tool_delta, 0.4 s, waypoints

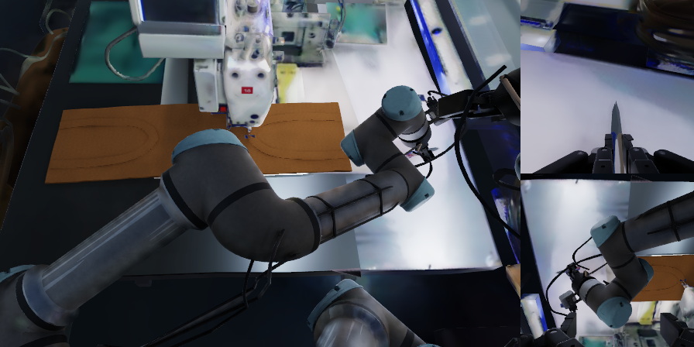R 353 457 378, -4 89 46, -100 -2 -5, 87. L 498 850 575, 55 82 16, 29 0 -96, 13. Camera 871, 5 87 50, 100 -5 0

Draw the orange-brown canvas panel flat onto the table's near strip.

R500500500500500500501 L504500496500500500519
